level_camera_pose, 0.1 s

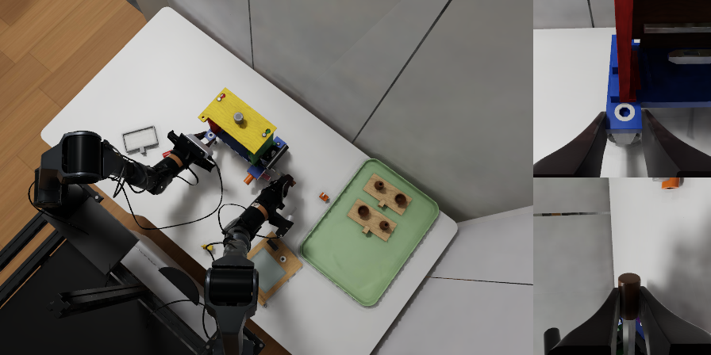R 55 1099 229, 56 47 68, -31 88 -36, 18. L -175 1130 365, 55 49 67, 77 0 -63, 30. Camera 1191, 0 98 22, 100 0 0
R514775307556547568469588464018 L456783341555549567577500437030

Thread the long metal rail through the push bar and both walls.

R511774309556547568469588464000 L456783341555549567577500437000
